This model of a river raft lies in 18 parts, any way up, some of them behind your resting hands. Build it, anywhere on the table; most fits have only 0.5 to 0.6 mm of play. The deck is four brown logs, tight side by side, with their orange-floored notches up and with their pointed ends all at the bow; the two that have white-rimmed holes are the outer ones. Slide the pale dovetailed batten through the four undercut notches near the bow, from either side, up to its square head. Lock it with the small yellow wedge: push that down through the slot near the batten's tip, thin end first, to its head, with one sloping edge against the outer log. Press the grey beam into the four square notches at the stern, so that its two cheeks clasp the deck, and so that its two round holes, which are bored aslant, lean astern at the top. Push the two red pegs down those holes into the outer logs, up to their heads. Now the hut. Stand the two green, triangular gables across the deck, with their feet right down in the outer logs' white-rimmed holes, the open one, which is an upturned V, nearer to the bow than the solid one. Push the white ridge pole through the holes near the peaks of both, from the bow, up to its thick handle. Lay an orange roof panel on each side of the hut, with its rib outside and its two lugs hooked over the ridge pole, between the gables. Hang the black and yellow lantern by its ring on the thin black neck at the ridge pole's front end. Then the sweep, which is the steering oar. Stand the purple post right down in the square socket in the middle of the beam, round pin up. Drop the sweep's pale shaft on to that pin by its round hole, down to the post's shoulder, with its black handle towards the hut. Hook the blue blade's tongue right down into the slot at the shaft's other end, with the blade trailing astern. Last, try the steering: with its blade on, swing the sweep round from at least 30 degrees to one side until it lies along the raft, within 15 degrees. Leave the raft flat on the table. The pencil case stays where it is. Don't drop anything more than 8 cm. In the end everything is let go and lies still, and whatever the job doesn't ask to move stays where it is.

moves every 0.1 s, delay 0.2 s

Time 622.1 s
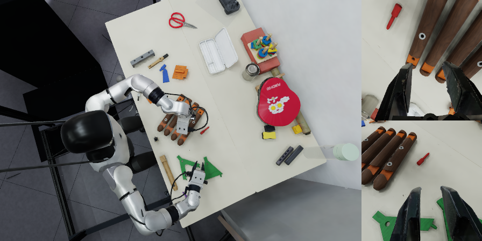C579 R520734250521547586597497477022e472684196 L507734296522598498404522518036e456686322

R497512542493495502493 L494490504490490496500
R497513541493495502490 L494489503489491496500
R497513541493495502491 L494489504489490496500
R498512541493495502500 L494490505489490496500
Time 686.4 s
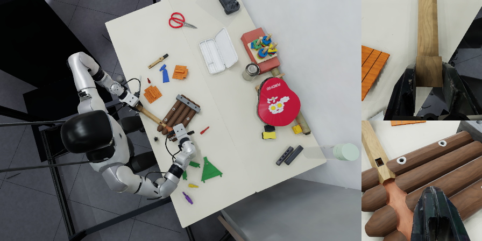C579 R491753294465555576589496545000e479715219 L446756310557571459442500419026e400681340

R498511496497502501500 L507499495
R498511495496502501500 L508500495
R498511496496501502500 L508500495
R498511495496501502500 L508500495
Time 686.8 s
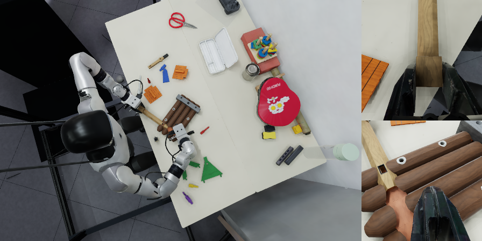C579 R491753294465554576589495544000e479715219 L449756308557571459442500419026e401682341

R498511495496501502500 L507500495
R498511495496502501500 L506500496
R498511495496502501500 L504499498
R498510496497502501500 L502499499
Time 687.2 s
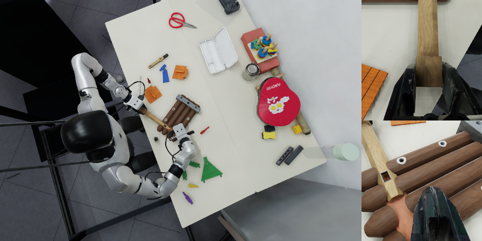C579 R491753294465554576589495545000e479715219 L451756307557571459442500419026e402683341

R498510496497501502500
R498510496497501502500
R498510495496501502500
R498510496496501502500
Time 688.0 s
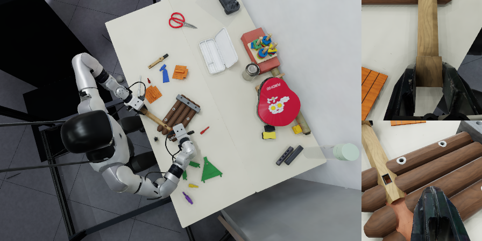C579 R491753294465554576589495545000e479715219 L451756307557571459442499419026e402683341

R498510495496501502500
R498510495496501502500
R498510495497501502500
R498510496497501502500
R498510496497501502500
R498510496496502502500 L500500500500500500514
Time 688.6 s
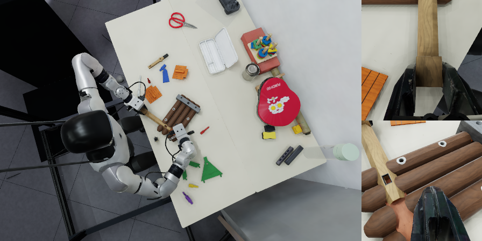C579 R491753294465554576589494545000e479715219 L451756307557571459442500419026e402683341

R498510496496502502500 L500500500500500500510
R498510495496502502500 L500500500500500500506
R498510495496502502500
R498510495496502502500
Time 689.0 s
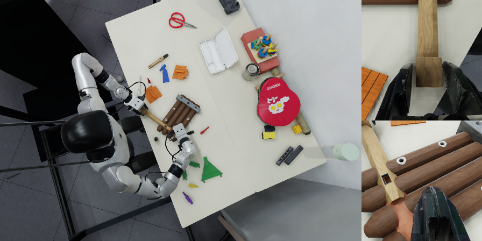C579 R491753294465554576589495545000e479715219 L452756307557571459442500419035e402683341

R498510495496501502500
R498510495497501502500 L492500505
R498510495497501502500 L485500510
R498510496497501502500 L478501514
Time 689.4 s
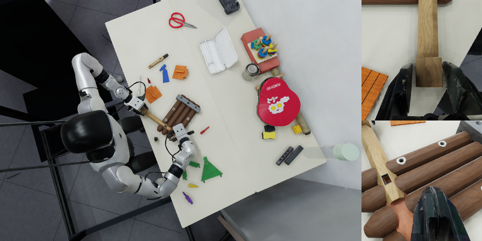C579 R491753294465554576589495545000e479715219 L451755307557571459442500418035e401682341

R498510496496501502500 L477502514
R498510495496501502500 L484501508500501500465
R498510495496502502500 L491501503500501500465
R498510496496502501500 L495502500500501501479
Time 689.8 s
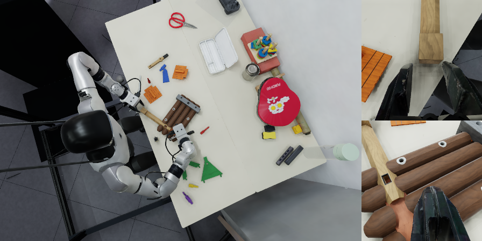C579 R491753294465554576589495545000e479715219 L445755312558571460443500418021e400680340

R498510495496502501500 L495503501
R498510495496501502500 L495503501
R498510495497501502500 L496503501
R498510495497501502500 L497502500
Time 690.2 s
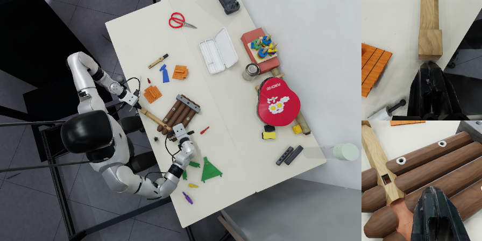C579 R491753294466555576589495544000e479715219 L445755312558571459443500418000e400680340

R498510495497501502500 L499501499
R498510495496501502500 L502500497
R498510495496501502500 L504500496
R498510495496501502500 L506499495
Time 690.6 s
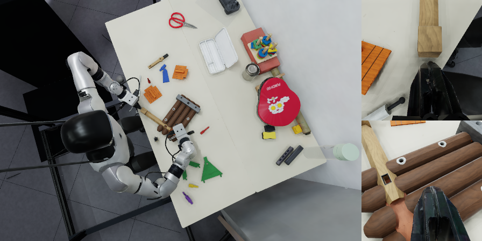C579 R491753294465554577589494545000e479715219 L444756312557572460442500418000e400680340

R498510495496501502500 L507499496
R498510495496501502500 L508499496
R498510495496501502500 L511498494
R498510495496501502500 L514497491
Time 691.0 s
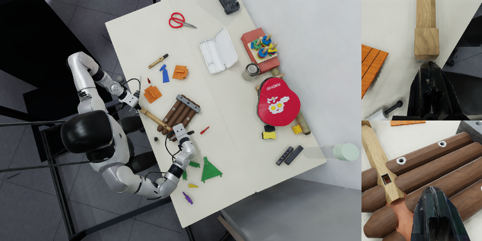C579 R491753294465554576589494545000e479715219 L445756311556572459442500419000e400680340

R498510495496501502500 L511497493
R498510495496501502500 L512497492
R498510495496502502500 L511497493
R498510495496501502500 L512497492
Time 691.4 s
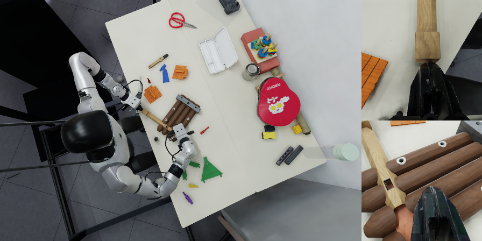C579 R491753294465554576589494545000e479715219 L448756309556572460442500419000e401681341

R498510495496502502500 L510496494
R498510495496502502500 L511494493498500497500
R498510495496501502500 L514493491498500497500
R498510495496501502500 L516493489497500496500
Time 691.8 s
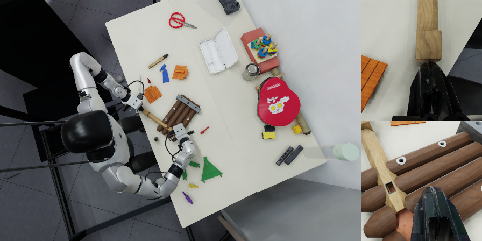C579 R491753294465554576589495544000e479715219 L448757309554574461442499418000e401682341

R498510495496501502500 L517491488497500496500
R497510495497501502500 L516490488496501495500
R498510495496501502500 L507495496
R498510495496501502500 L503498498
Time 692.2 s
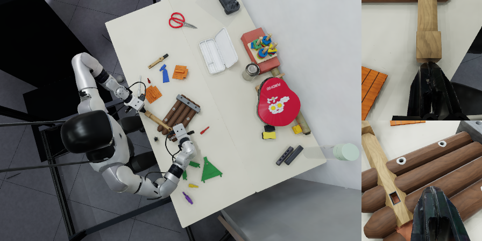C579 R491753294465554576589495544000e479715219 L452755306556572460442500419000e402683341

R498511495496501502500 L504498498
R498510495496501502500 L504498498
R497510496496501502500 L504498499
R497510495496501502500 L503498499
R498510495496501502500 L502498499
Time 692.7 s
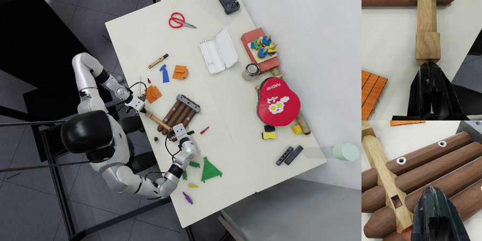C579 R491753294465554576589495545000e479715219 L452755306556572459442499419000e402683341

R498510495496501502500 L501499499
R498510495496501502500
R498510495496501502500
R497510495496501502500
R497510495496501502500
R498510495496501502500 L506499495
R498510495496501502500 L512499492
R498510495496501502500 L516500490
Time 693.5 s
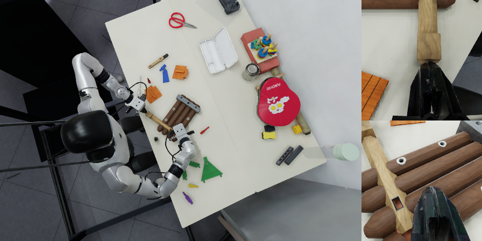C579 R491753294465554576589495545000e479715219 L453755305557571459442499419000e403684341

R497510495496501502500 L515500491
R497510496496501502500 L515500490
R498510495496501502500 L515500491
R498510495496501502500 L512501493
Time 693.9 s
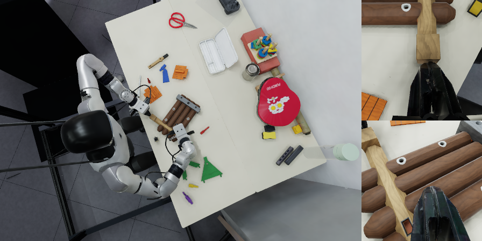C579 R491753294465554576589495545000e479715219 L459754301557571458441499419000e405687342

R498510495496501502500 L508501497
R498510495496501502500 L506500498
R497510495496501502500 L507500498
R497510495497501502500 L507500498
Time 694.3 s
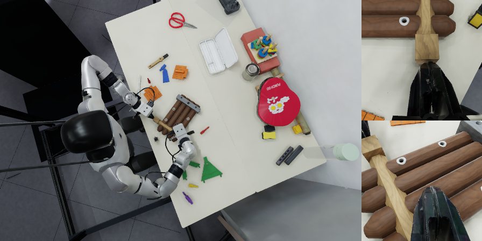C579 R491753294465554576589495545000e479715219 L463754298556571458442498419000e408690342

R497510495496501502500 L507500498
R498510495496501502500 L505500500e507499500
R498511495496501502500 L504500502e505497500
R498510495496501502500 L496499505
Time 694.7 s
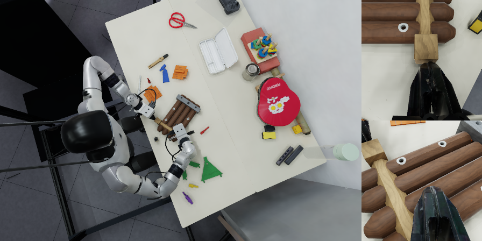C579 R491753294465554576589495545000e479715219 L464754297555572458441499419000e409690342

R497510495496501502500 L490499509
R497500495496501502500 L487492510
R498490495496502502500 L488485507
R499485492497501502500 L490479505
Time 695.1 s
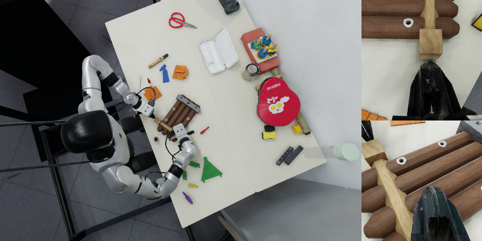C579 R491753294466555576590495544000e479714218 L462753300557572460443499418000e408687342

R501480491 L491478504
R501479496503499501500 L494485502
R501482498 L497493500
R501485500
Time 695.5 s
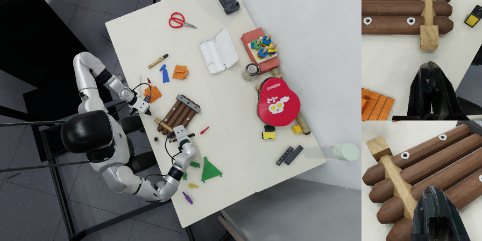C579 R492750289467559573590498543000e480712215 L459747302557572460442500418000e403682341

R501486500
R501486499
R500489500 L501500502
R500491502
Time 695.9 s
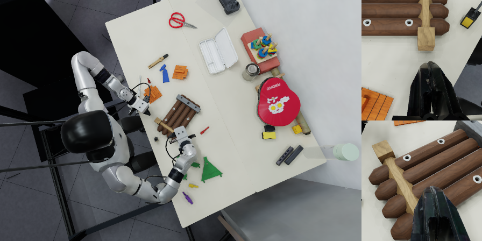C579 R493747288466559574590498543000e480711214 L459746302556571459442499419000e402681341

R500493503
R500493503
R500493503
R500493503
R500495503
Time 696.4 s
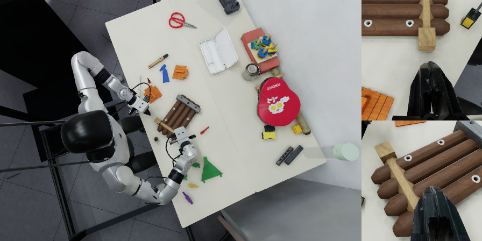C579 R493746288466558574590498543000e480710214 L459746302557571459442499419000e402681341

R499497502
R499498501
hold
hold
